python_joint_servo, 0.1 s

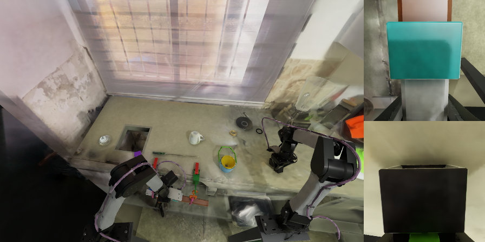R joints -16 110 68 -62 6 -26, 263 -488 37, -25 -4 -97, 19 -98 -1, 32. L joints -52 129 47 1 5 50, 183 136 -128, 3 -17 -98, -98 20 -6, 30. Camera -79 64 875, 64 -3 -77, -4 -100 0
right.servo_j([-0.283, 1.923, 1.195, -1.074, 0.109, -0.457])
right.gripper.move(0.032)
left.servo_j([-0.910, 2.257, 0.820, 0.020, 0.085, 0.866])
left.gripper.move(0.030)

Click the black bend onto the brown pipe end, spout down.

right.servo_j([-0.272, 1.878, 1.242, -1.167, 0.107, -0.447])
right.gripper.move(0.022)
left.gripper.move(0.019)
